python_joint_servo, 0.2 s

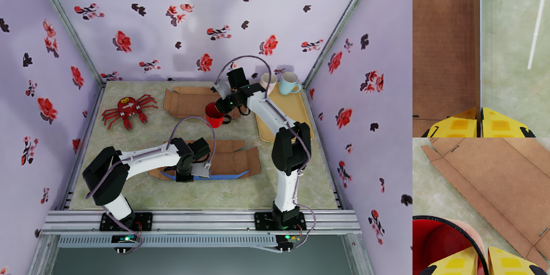R joints 23 114 102 -45 -13 -18, 454 -72 165, 40 42 -81, 70 -71 -2, 8. L joints -54 95 63 -56 -2 35, 172 72 54, 4 0 -100, -100 -2 -4, 2. Camera -174 2 949, 51 -1 -86, -1 -100 1
right.servo_j([0.394, 1.992, 1.786, -0.784, -0.235, -0.309])
right.gripper.move(0.008)
left.servo_j([-0.950, 1.662, 1.096, -0.982, -0.031, 0.602])
left.gripper.move(0.002)

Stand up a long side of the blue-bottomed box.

right.servo_j([0.396, 2.039, 1.714, -0.685, -0.196, -0.299])
right.gripper.move(0.000)
left.servo_j([-0.950, 1.688, 1.066, -0.950, -0.028, 0.611])
left.gripper.move(0.000)
